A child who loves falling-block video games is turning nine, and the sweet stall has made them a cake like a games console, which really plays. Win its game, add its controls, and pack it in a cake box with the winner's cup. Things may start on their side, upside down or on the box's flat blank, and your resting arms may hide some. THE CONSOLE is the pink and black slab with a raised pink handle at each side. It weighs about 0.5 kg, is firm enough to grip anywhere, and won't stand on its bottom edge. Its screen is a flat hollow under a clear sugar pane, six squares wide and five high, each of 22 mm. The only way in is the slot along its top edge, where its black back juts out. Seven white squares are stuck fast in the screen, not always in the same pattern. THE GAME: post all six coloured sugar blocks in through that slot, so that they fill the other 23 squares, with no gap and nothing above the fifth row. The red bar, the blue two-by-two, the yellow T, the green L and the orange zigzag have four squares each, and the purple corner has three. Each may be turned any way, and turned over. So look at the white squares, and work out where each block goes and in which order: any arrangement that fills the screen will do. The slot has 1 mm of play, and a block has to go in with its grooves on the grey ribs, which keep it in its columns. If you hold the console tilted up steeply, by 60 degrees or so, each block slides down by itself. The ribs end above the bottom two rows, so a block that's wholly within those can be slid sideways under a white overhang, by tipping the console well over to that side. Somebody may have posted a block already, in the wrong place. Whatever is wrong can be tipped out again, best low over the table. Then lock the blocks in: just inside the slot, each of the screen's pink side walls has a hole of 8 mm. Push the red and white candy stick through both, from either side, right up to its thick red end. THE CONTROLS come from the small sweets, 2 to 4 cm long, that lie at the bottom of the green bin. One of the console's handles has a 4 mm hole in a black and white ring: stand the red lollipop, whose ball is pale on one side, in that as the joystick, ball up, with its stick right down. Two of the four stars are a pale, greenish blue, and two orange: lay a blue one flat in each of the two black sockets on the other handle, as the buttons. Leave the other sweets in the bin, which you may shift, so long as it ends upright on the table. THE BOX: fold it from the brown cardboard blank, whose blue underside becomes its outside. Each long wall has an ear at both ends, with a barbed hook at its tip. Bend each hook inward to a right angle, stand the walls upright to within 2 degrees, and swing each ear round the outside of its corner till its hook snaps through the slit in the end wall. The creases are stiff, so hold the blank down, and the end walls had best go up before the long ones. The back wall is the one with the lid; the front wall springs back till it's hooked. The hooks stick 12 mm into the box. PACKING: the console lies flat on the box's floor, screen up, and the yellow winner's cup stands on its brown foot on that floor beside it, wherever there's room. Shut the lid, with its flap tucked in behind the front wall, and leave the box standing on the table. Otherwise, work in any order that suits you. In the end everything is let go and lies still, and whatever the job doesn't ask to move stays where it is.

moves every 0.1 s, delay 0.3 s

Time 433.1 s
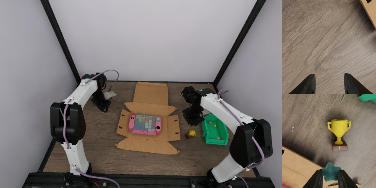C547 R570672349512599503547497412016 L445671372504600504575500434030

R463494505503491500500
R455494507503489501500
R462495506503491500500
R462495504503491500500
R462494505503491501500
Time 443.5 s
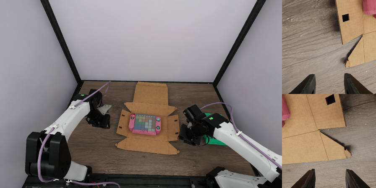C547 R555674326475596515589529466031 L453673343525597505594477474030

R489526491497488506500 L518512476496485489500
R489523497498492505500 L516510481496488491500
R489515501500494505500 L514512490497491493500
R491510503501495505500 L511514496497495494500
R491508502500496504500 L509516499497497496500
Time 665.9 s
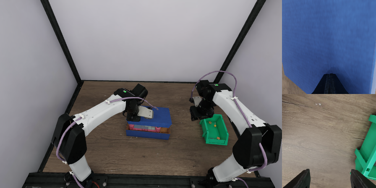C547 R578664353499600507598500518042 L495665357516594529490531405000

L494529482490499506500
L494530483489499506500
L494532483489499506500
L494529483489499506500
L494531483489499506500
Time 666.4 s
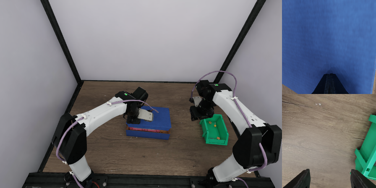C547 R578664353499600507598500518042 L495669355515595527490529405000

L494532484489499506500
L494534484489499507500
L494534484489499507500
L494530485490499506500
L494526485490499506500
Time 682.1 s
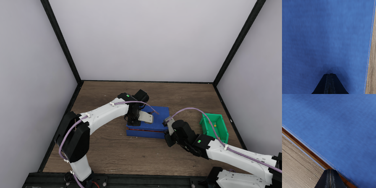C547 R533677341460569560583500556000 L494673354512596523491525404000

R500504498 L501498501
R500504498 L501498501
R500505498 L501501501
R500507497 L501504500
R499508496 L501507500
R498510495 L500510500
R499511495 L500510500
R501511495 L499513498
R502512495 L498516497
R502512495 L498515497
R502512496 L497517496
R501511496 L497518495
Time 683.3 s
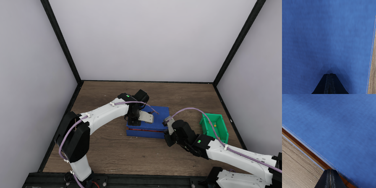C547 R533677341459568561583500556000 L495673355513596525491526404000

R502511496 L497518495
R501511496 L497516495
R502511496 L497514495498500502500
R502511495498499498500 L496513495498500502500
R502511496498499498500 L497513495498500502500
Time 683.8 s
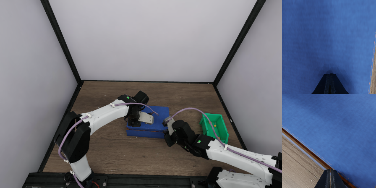C547 R533677341459568561583500556000 L495675355514596525491527404000

R502512496497499498500 L497513495498500502500
R502512495497499498500 L497512495498500502500
R501511495497499498500 L496512495498500502500
R501511495497499499500 L496512495498500502500
R501511495497499498500 L497512495498500502500
R501511495497499498500 L496513495498500502500
R501511495497499498500 L497513495498500502500
R501511495497499498500 L497513495498500502500
R501511495497499498500 L497513495498500502500
R501511495497499498500 L497512495498500502500
R501511495 L496512495498500502500
R502509496 L496511495498500502500
R503507497 L497511496498500502500
R502505497 L497510496498500502500
R502504497 L497510496498500502500
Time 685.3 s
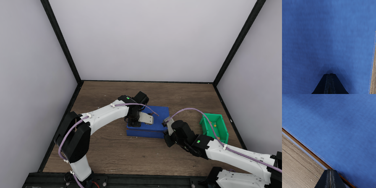C547 R533678341459569560583500556000 L495676355514596525491527404000

R502504497 L497510496
R502504497 L497510496
R502504497 L497510496498500502500
R502504497 L497510496
R502503497 L497509496
R502502498 L497507497
R502502498 L497505497
R502502498 L497504497
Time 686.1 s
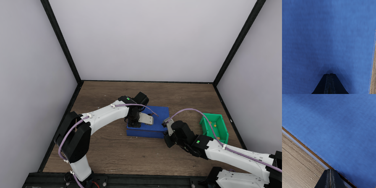C547 R533679341459569560582500557000 L495677354514596525491527404000

R502502498 L497504497
R503500492 L497504497
R504498485 L497505497
R510496482500496501500 L497505497
R517495483501493502500 L497504497
R524497489501487502500 L497507496
R524500494501480501500 L497510495
R521502495502474501500 L496512494
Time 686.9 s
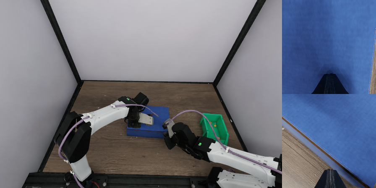C547 R533678338457567560581501558000 L495677354514596525491527404000

R515503491502469502500 L496513494
R504503486501472502500 L496510494498499502500
R500500484501471503500 L496510493497499502500
R498499483502473503500 L496512492497499502500
R501499485501475503500 L496513492497499502500
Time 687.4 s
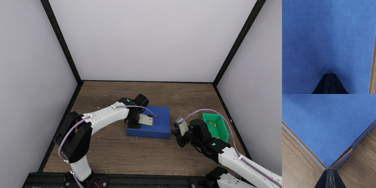C547 R545676341448563557574501567000 L495679354514596526491527404000

R500498488501480503500 L496513492497500502500
R497496488501480504500 L496513492496500502500
R497492490501482505500 L496513492496500502500
R500490493502483505500 L496513492495500503500
R500487494503483505500 L496513492495500503500
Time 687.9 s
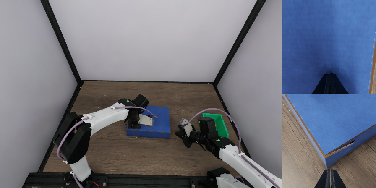C547 R548678339436562545559501581000 L495679354515595527491529405000

R498486494503484505500 L496513492495500503500
R496487493502487505500 L496513492495500503500
R494488493501490505500 L496513492495500503500
R493489493501492504500 L496513492495500503500
R494489494500494504500 L496513492495500503500
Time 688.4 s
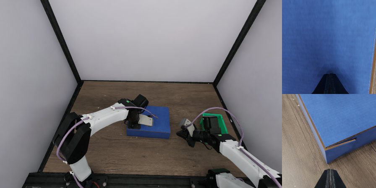C547 R551678339430560538548501588000 L495679354515595528491529405000

R495490495500495504500 L496513492495500503500
R495489496499495504500 L496513492495500503500
R495489496499496504500 L496513492495500503500
R495490497499496504500 L496513492495500503500
R495490497500496504500 L496513492495500503500
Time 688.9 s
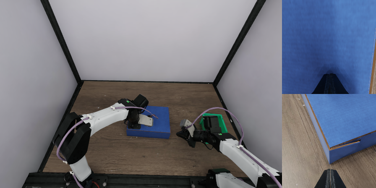C547 R550678338428559535544500590000 L495679354515595528491529405000

R495490497500496504500 L496513492495500503500
R495490497500496504500 L496513492495500503500
R495490497499496504500 L496513492495500503500
R495490497499497504500 L496513492495500503500
R496491497499497503500 L496513492495500503500
R497492497499498503500 L496513492495500503500
R497493497499498503500 L496513492495500503500
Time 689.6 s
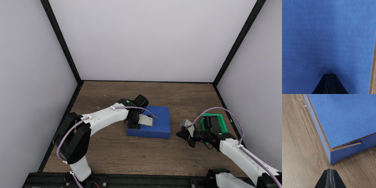C547 R550677338427559534543501590000 L495679354515595528491529405000

R497492497500498503500 L496513492495500503500
R497492498500498503500 L496513492495500503500
R497493498500498503500 L496513492495500503500
R497493498500498503500 L496513492495500503500
R498493498500498502500 L496513492495500503500
R498493498500498502500 L496513492495500503500
R498493498500498502500 L496513492495500503500
R498493498500498502500 L496513492495500503500
R498493498500498502500 L496513492495500503500
R498493498 L496513492495500503500
R498494498 L496513492495500503500
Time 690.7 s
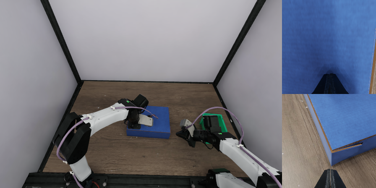C547 R550677337426558534542501591000 L495679354515595528491529405000

R498497498 L496513492495500503500
R499498499 L496513492495500503500
R499498500 L496513492495500503500
L496513492495500503500
L497507495497500502500
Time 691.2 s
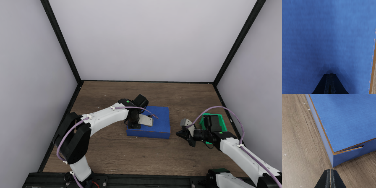C547 R549675337425557533541502591000 L495679354515595528491529405000

L499501497498500501500
L499490499499500501500
L500480500500500500500
L500468500
L501456502
L504459505502500498500
L502470504
L500483501
L499487501
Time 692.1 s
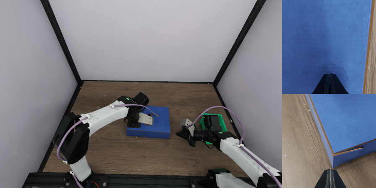C547 R549675337425557533541502591000 L495674354514596526491527404000

L502486503502500498500
L502486504503500498500
L503485504503500498500
L503485505503500497500
L503485505503500497500
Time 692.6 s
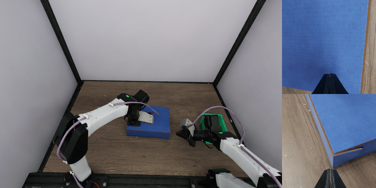C547 R549675337425557533541501591000 L495672353512596525491526404000

L503485505503500497500
L503485505503500497500
L503485505503500497500
L503485505503500497500
L504485505503500497500
L504486505503500497500
L504487504503500498500
L502490502
L502491502
L501491503502500498500
L501491503502500498500
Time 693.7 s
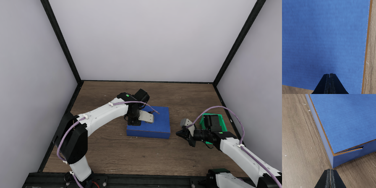C547 R549675337425557533541501591000 L495671353513596525491527404000

L501491503503500498500
L502491503503500498500
L502491503503500498500
L502491503503500498500
L502491503503500498500
R508496508500498501514 L490490506501498491508
R515491517500496501509 L479489510499497485508
R523486527500494501518 L472488510498496480511
R525486528500492501510 L470487511499497478506
R523490521499490502508 L481488508501500479500
R522489517500489502513 L486489506501502478506
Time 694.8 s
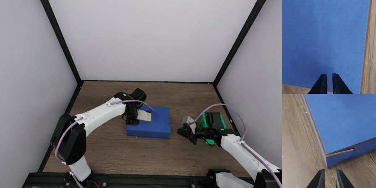C547 R552672341424556533541501591011 L491670354518596523496524403006

R522489517499488503513 L486490507500503478506
R521489515499488503509 L485490507501503479500
R519490513499489503508 L481488508501502477507
R517491509498490503508 L479488506501502474507
R509495501497492503505 L475486507500501472510
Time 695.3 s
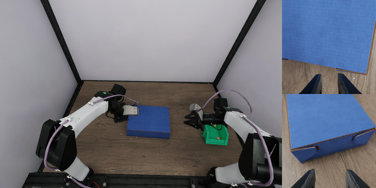C547 R563666355422556529534500594032 L480669357537591520509518402016

R504499495496495503500 L474486507500501471506
R498503489496497503500 L486487503502504477500
R498503489496498503500 L490492500500505479507
R498503492496499503500 L492495497498505481506
R499503493496499503500 L489496497497503481500
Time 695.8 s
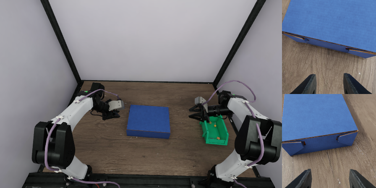C547 R569662362420555523526498596039 L467666362558579521521511403028

R499503494497500503500 L489494499499502484500
R499503495497500503500 L493491499500502486506
R499503495497500503500 L496489499501503487506
R500504496497500503500 L495490500501502488500
R500504495497500502500 L493490502501502489500
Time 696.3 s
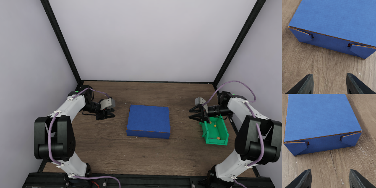C547 R569662361419555522525499597039 L461666363571568519522503403035

R500504495497500502500 L493489502501501489500
R500504495497500502500 L493489503501501489500
R500504496497500502500 L495489502501501490500
R500504496497500502500 L497490501502501492500
R500504496497500502500 L500490500502501494500
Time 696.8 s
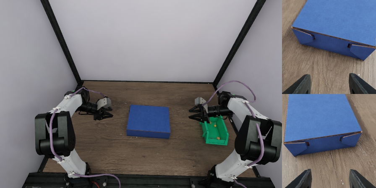C547 R569662361419554522525499597039 L458666364577561518522500403040

R499504496497500502500 L501490500503501495500
R499504496497500502500 L501491500502501495500
R499504496497500502500 L501491500502501496500
R500504496497500502500 L500491500502500496500
R499504496497500502500 L500491501502500496500
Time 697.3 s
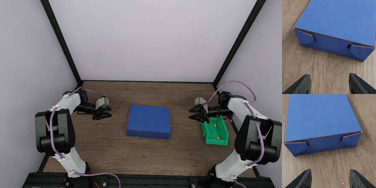C547 R569662361419554522525498597039 L457666364580558517522498402040

R500504496497500502500 L500491501502500496500
R500504496497500502500 L500491501502500496500
R500504496497500502500 L500492501502500496500
R499504497497500502500 L500491501502500496500
R499504497497500502500 L500491501502500496500
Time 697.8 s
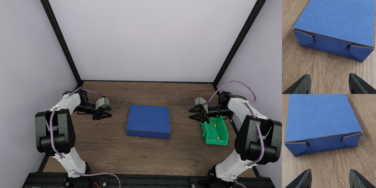C547 R569662360419554521525499597039 L457666364580557517522498402040

R499504497497500502500 L500492501502500496500
R499504497497500501500 L500491501502500496500
R500504497497500501500 L500491501502500496500
R500504497497500501500 L500491501502500496500
R500504497497500501500 L500492501502500496500
R500504497 L500492501502500496500
R500504498 L500492501502500497500
R500503498 L500493501502500497500
R500502498 L500493501502500498500
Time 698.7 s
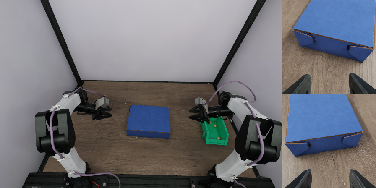C547 R569662360418554521525500597039 L457665364581557517522498402040

R500501498 L500493501
R500501499 L500494501
L500494501
L500494501
L500494501
L500494501
L500494501
L500495501
L500496501
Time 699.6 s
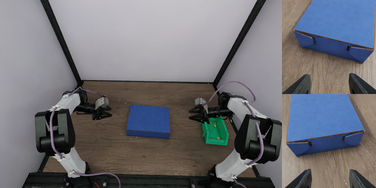C547 R569662360418554520525501597039 L457665364581556517522498402040

L500497500
L500498499
L500498499
hold
hold
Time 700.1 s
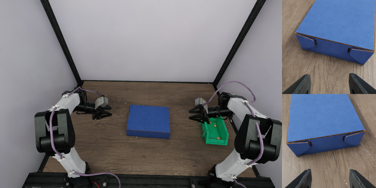C547 R569663360418554520525502597039 L457664364582554518522499402040

done
